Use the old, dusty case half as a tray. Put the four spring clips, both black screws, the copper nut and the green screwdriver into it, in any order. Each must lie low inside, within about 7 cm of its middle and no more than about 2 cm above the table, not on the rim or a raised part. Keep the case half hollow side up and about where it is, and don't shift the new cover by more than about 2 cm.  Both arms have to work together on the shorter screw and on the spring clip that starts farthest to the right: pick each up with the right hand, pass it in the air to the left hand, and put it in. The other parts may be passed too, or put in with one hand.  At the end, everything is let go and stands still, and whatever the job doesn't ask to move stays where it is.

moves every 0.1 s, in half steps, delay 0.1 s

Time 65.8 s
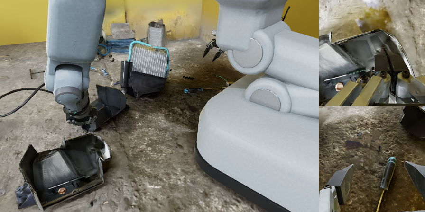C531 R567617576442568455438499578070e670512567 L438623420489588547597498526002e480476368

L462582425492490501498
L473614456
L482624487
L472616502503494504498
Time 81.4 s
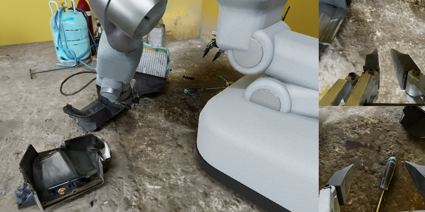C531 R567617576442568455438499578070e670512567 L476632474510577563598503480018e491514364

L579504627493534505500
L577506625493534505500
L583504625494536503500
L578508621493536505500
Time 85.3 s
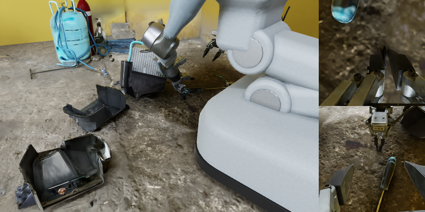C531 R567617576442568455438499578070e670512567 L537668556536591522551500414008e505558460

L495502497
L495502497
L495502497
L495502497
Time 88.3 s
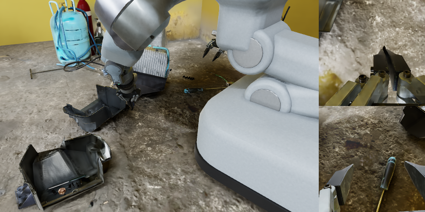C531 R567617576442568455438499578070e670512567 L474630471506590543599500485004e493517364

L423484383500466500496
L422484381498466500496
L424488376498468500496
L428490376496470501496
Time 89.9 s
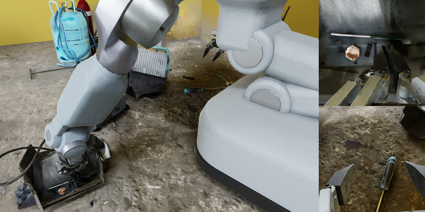C531 R567617576442568455438499578070e670512567 L428659401477591535584500554004e496516361

L487532508
L493514507
L500506510
L500502510504500499514
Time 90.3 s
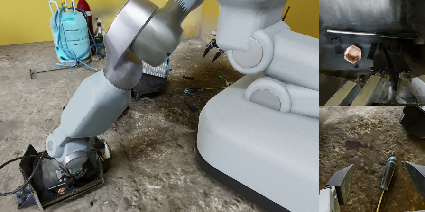C531 R567617576442568455438499578070e670512567 L426665400476591535583501555004e499525364

L502500514504500499510
L502500512502500502508
L502500510
L503500506
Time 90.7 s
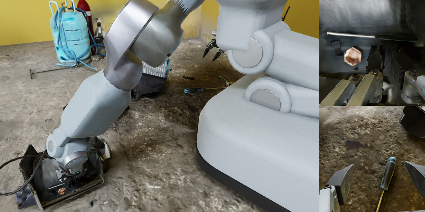C531 R567617576442568455438499578070e670512567 L426665401475590536583501556013e499525364

hold
hold
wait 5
L500484500
L500468500
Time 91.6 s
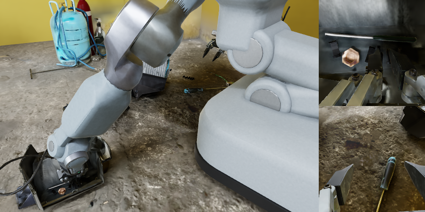C531 R567617576442568455438499578070e670512567 L427664402476590536583500556013e498523363

L497426496
L498394498
L496378503500504498518
L499380508500504498518
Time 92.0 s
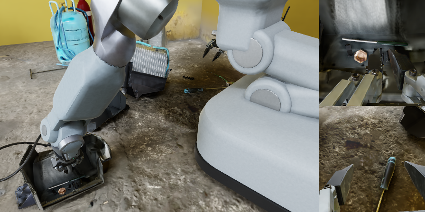C531 R567617576442568455438499578070e670512567 L425648401475590536582500557016e494507360

L497402507498504498534
L503426504495506497525
L511458494495504497523
L512478486495504497511
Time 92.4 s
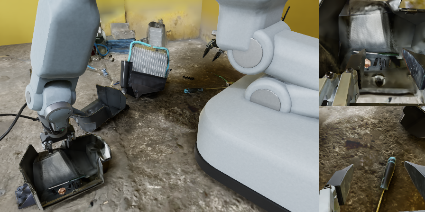C531 R567617576442568455438499578070e670512567 L421628403474589537583500556051e478479369

L511494490497502496506
L498496498e490492514
L498498502e493496509
hold
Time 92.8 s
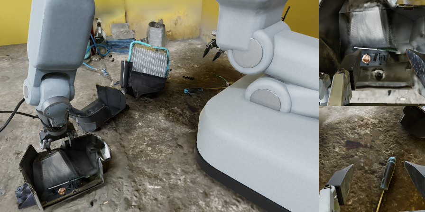C531 R567617576442568455438499578070e670512567 L423626402476590536583500556059e474475374

hold
hold
hold
hold
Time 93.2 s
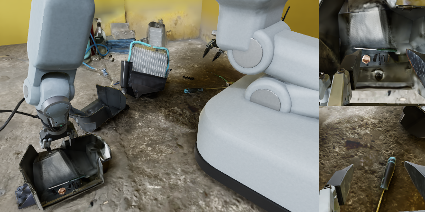C531 R567617576442568455438499578070e670512567 L423626402476590536583500555059e474474375

hold
hold
hold
hold
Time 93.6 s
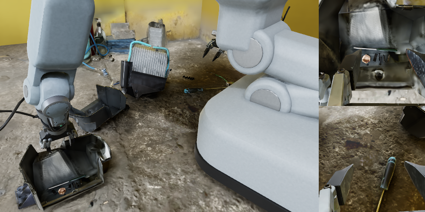C531 R567617576442568455438499578070e670512567 L423626402476590536583500555059e474474375

hold
hold
hold
hold
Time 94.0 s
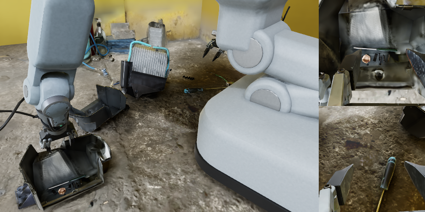C531 R567617576442568455438499578070e670512567 L423626402476590536583500555059e474474375

hold
hold
hold
hold
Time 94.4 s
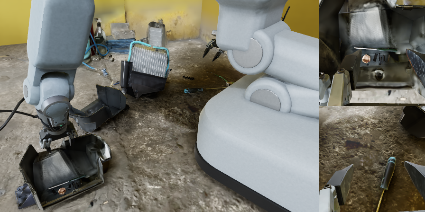C531 R567617576442568455438499578070e670512567 L423626402476590536583500555059e474474375

done
